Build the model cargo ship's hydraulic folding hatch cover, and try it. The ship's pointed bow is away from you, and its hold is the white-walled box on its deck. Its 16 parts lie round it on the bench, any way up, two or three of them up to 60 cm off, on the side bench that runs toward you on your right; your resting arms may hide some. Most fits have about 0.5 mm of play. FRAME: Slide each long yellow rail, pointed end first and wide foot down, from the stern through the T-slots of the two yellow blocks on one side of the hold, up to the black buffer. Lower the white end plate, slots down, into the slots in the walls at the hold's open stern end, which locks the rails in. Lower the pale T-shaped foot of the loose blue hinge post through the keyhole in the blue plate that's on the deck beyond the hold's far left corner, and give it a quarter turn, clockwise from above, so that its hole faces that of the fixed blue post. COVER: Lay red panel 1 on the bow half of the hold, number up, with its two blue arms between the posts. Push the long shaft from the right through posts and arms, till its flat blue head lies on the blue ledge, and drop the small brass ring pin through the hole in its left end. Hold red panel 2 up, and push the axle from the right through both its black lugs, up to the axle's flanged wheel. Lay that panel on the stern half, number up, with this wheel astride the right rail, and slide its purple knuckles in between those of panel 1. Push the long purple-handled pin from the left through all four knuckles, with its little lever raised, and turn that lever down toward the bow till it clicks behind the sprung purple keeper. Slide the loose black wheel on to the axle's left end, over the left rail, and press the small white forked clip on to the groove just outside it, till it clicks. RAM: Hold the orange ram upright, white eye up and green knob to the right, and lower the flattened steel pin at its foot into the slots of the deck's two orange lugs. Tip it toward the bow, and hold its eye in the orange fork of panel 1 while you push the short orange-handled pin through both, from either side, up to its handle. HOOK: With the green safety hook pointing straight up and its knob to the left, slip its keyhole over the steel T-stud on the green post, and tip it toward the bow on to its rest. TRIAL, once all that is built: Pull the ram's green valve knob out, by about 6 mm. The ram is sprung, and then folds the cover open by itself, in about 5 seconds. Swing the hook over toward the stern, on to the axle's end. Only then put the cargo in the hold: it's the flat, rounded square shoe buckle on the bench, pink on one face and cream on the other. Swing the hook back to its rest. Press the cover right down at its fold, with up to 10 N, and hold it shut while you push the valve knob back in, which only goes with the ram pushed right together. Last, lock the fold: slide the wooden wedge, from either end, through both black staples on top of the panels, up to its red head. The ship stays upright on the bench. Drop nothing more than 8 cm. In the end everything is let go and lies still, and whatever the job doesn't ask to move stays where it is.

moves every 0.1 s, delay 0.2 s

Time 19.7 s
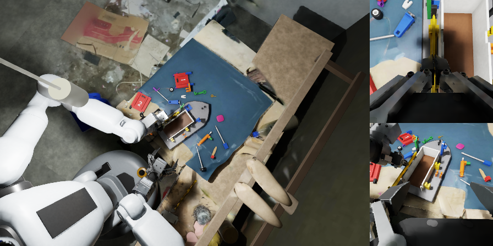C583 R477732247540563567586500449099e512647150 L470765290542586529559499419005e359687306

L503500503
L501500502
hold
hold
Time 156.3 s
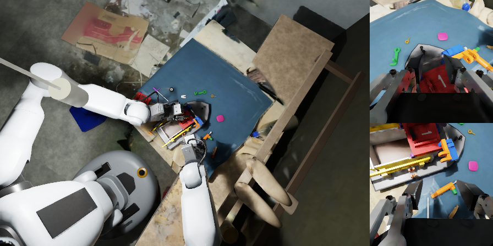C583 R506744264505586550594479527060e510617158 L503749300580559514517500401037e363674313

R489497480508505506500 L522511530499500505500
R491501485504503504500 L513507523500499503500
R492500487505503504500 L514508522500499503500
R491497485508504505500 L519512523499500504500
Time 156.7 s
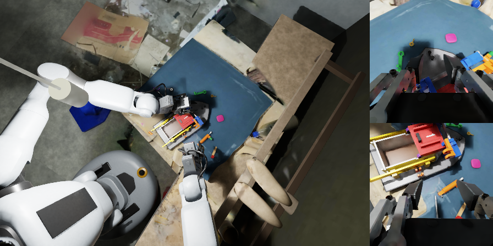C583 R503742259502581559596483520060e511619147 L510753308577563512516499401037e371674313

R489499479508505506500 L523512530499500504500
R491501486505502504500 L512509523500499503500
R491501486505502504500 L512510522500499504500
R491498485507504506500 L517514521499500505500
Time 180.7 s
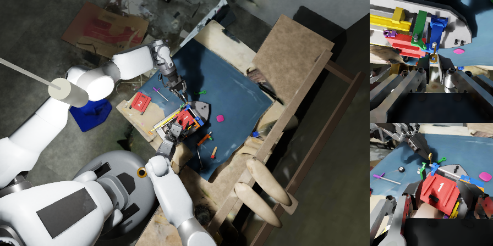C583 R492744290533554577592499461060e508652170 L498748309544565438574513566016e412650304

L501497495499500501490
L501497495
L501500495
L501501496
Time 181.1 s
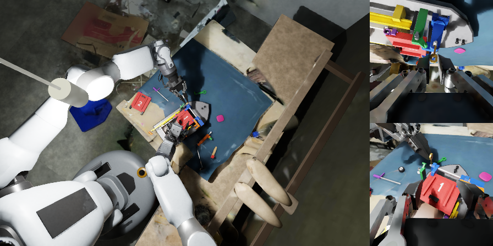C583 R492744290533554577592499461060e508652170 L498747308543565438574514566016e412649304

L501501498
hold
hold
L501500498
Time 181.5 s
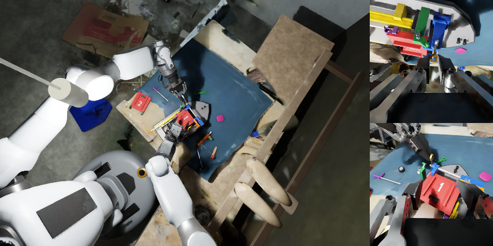C583 R492744290533554577592499461060e508652170 L498747307543565438574514566016e412649304

L501500498
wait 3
L500501498
hold
hold
L501500500
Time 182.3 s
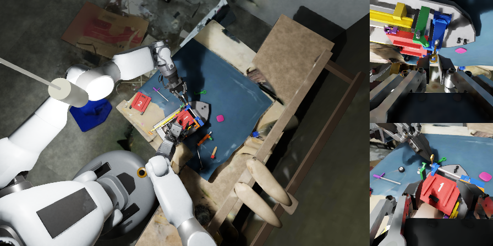C583 R492744290533554577592499461060e508652170 L498748306543565438574514566016e412649304

L501501500
L501502500e495505503
L500503499e495506503
L502502500
L501503500
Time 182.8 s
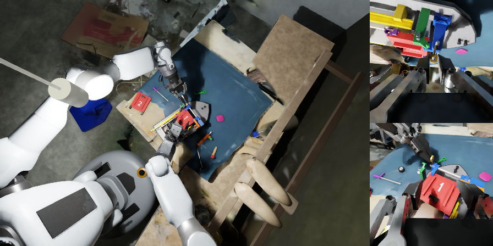C583 R492744290533554577592499461060e508652170 L498748307543566438574514565016e412650304

L500503499
L499503498
L500502499
hold
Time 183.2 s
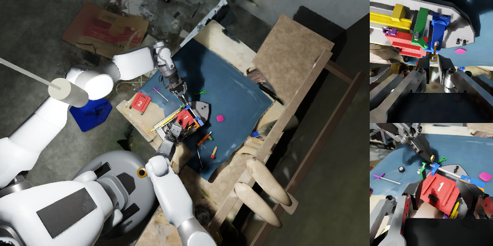C583 R492744290533554577592499461060e508652170 L499748307543565438574514566016e411651304

hold
hold
hold
hold
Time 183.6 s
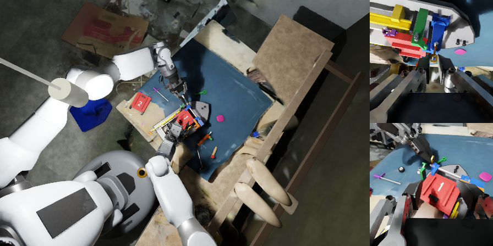C583 R492744290533554577592499461060e508652170 L499749307543565438574514566016e411652304

hold
L499501499
L499502500499501500490
L500502501499502500490e500514497
L500502502
L500502502501502500490
L499501502
L500501503500502500490
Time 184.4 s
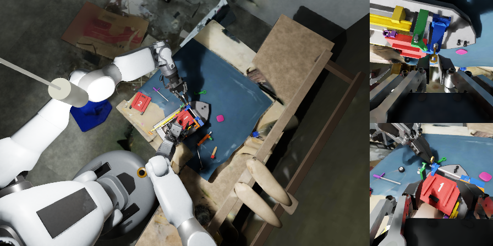C583 R492744290533554577592499461060e508652170 L498749307541565436576515564016e412656303

L499501503
L500502503e500507498
L500501502
L500502502
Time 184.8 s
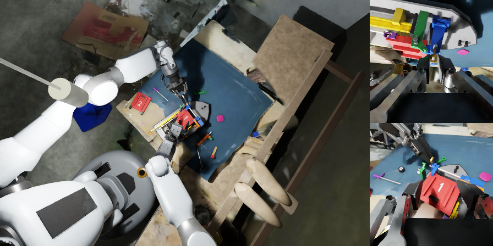C583 R492744290533554577592499461060e508652170 L498750307540565435577515562016e413660301

L500501502
L500500502
L500499502
L500499502
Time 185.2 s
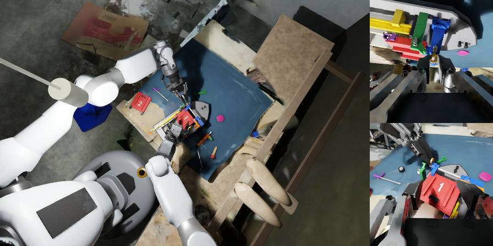C583 R492744290533554577592499461060e508652170 L498750307540565435577515562016e413661301

L500499502
L500499502
L500499502
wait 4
L500500502
L500500503
L500502501
L500502500
hold
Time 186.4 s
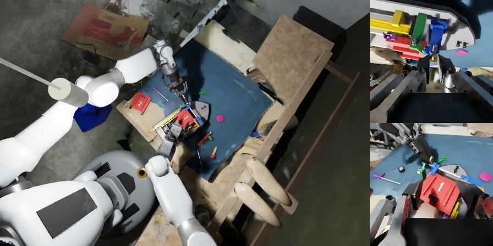C583 R492744290533554577592499461060e508652170 L498750308540565435577515562016e413662300

hold
hold
L500501500500500500514
L500501500500500500508
L500501500500500500505
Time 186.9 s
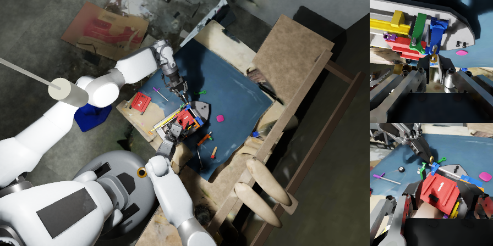C583 R492744290533554577592499461060e508652170 L498750308540565435577515562017e413663300

hold
L500500498
L500500497
hold
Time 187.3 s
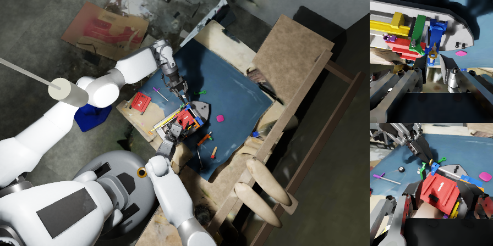C583 R492744290533554577592499461060e508652170 L498750308540565435577515562023e413663300

hold
hold
hold
R491490492501500500495 L495494506501498501540
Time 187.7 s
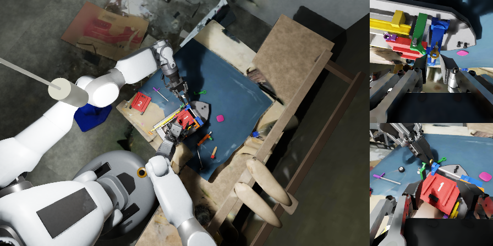C583 R492744290533554577592499461060e508652170 L498750308540565435577515562023e412660301

R483481484501499500495 L490489510501495502540
R481482486 L488489507499496502540
R484484494503493496500 L484497497499491505521
R484484499506487492500 L479503496500485507510
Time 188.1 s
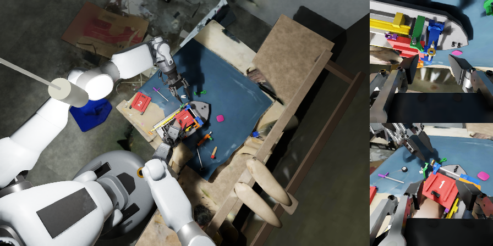C583 R488739286533554577592500461056e509649167 L496747312543566438573515566065e408650306

R485488496506485491500 L472501493499484508500
R485490495506485491500 L471506488498485509500
R485491493506484491500 L472505488498485508500
R485492492505484491500 L474504491499484507500
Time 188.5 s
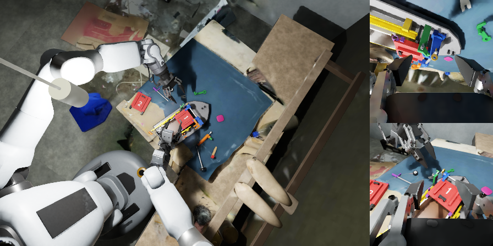C583 R481733286522542588598490481056e510646165 L488748314549572451554520582074e400633311

R487493491504485490500 L474505492499483508500
R486493491504484490500 L475504492499483508500
R487495490504484491500 L475504492499484507500
R489496489503484491500 L474505492499484507500
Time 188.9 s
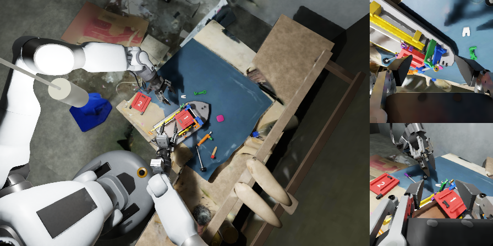C583 R473729283504533594597476504056e511641161 L478750314552578465528523593074e391622313

R490497488503484490500 L474506493500483508500
R491497488503485489500 L475505493500483508500
R491500487502485490500 L475504493500484507500
R491500486502484490500 L475505494500484507500
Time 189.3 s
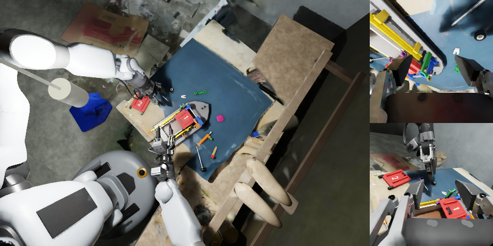C583 R467727279486529595589462525056e512636159 L469753315551583479501524597074e384614314

R494502486502484489500 L475505494499484507500
R494503485501484489500 L475505494499484507500
R494503484501485489500 L475506495500483507500
R495503484501485489500 L476506494500483507500
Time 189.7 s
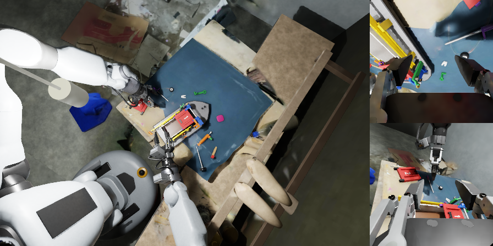C583 R461727272465530589571447546056e512631158 L457756316545589493471522593074e379610314

R495505483500484489500 L476506494500484508500
R496505484500484489500e500492494 L475505496500484508500
R497506483500485489500e500493493 L476505496500484507500
R499505483500486489500 L477506496500483507500
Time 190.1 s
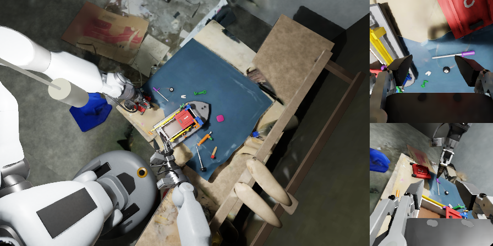C583 R458729265452536580551438559056e511627158 L448758316537593503449517585074e376608314

R500506483500485488500 L477506496500483507500
R500507482500484488500 L478506496501484506500
R501504490499491494500 L487504496500491504500
R502504492499493494500 L488504495499492504500
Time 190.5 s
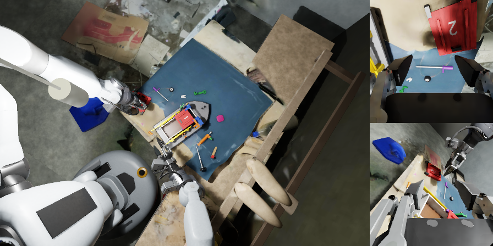C583 R456732258442545568525431568056e511623157 L438760317525596513428509569074e376608314

R500506488500491493500e500497496 L487505498500490504500e498505502
R502505489500492493500e500498495 L487506496500491504500e498506503
R502502494500495496500 L491504496500494503500
R501501495500496496500 L494503498500495502500
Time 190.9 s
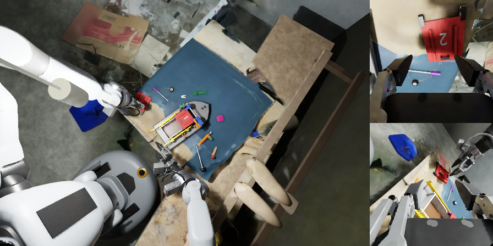C583 R456735253439551560511430571056e511621158 L432762316518597516420505559074e375609314

R502503494499495496500 L494505498500494502500
R501503493499495496500 L494506498500494503500
R502503494500495496500 L494505498500495503500
R502503494500495496500 L495504500500495502500
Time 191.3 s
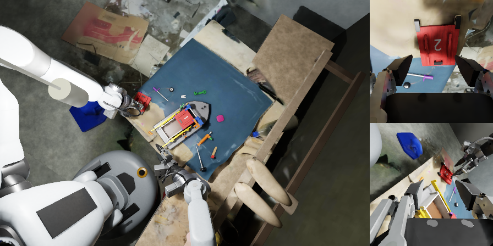C583 R457736251438555556503430571056e510619158 L429764316513598517415502552074e376611315

R501503494499495496500 L494505500500495502500
R501501496499497498500 L497503500500497501500
Re501501496
hold
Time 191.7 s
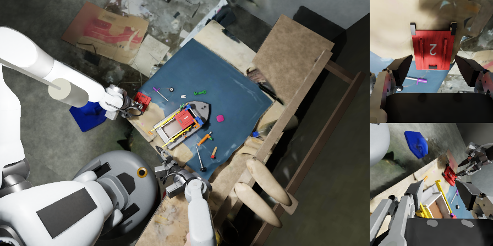C583 R457737249437558552495430572056e510618159 L427765316510598518412500547074e377612315

hold
hold
R502505491500494494500
R504509483499487489500
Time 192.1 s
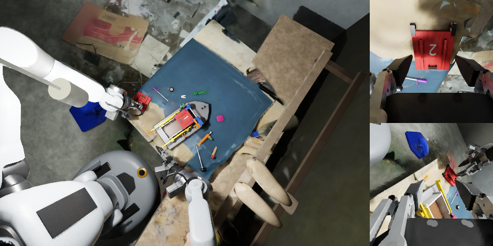C583 R457737249437558552495431572056e510618158 L427765316510598518412500547074e377612315

R507509482499486487500
R509509483499486487500
R511510482499486487500
R511510483499486487500
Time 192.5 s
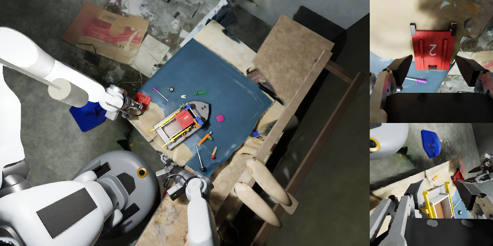C583 R460742241440570539469435569056e509614160 L427765316510598518412500547074e377612315

R512510483499486486500e492483515
R512509484499486486500e491481517
R514508484499486487500
R516509484499487486500
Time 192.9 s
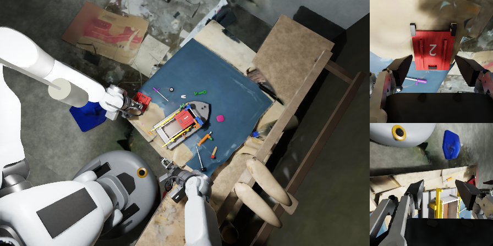C583 R465746234448582526443445560056e507609164 L427765316510598518412500547074e377612315

R517508485499487486500
R515507486499487486500e490485514
R518507487499487486500e491486513
R518507486499486486500
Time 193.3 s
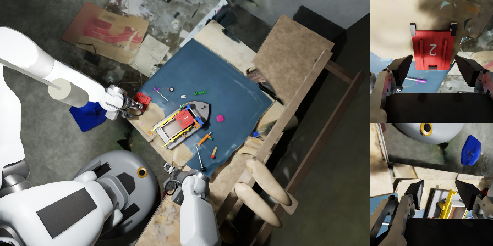C583 R473750227463591516422460548056e504604168 L427765316510598518412500547074e377612315

R519506488500487486500
R518505489500487486500
R520505491500487486500
R520504492500487486500e500499498
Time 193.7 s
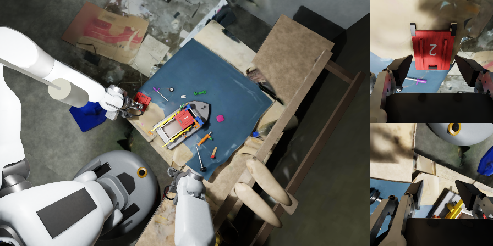C583 R482754222481598510407478530056e501600172 L427765316510598518412500547074e377612315

R520504493501487486500e502501495
R517504494501488487500
R518503495501488487500
R520502495501487486500e501502500
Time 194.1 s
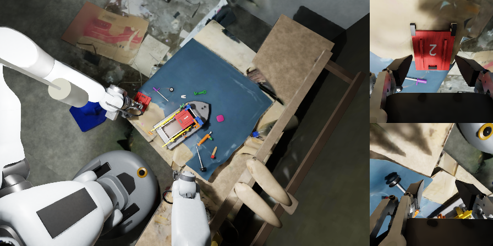C583 R492756220500600509401499512056e500599173 L427765316510598518412500547074e377612315

R521501497501487486500e504505496
R517502498502487487500
R517502500502487487500
R517502499501487487500
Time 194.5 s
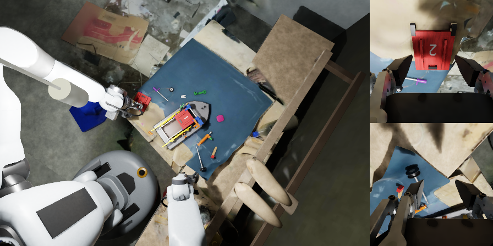C583 R504756220522596515403524490056e500600174 L427765316510598518412500547074e377612315

R518501502502487487500e506511498
R516501502503488488500e509514492
R507502499502494493500
R504506499500497497500
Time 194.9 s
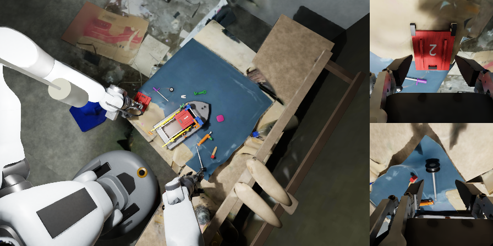C583 R512756221536591523412541476056e501602176 L427765316510598518412500547074e377612315

R506508500500497498500
R508507501501498498500e508512491
R507506500500499498500e509512488
R505505500500499499500
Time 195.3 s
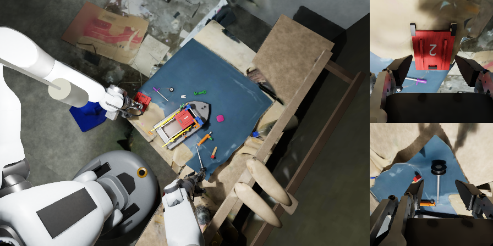C583 R514758221538589526415545472056e502605175 L427765316510598518412500547074e377612315

R505504502501498499500
R506505500501499498500
R505505499
R502503500e503505495
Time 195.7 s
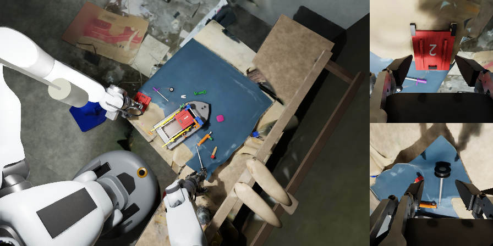C583 R516760222540588527417547471056e504609172 L427765316510598518412500547074e377612315

Re502503495
hold
hold
hold
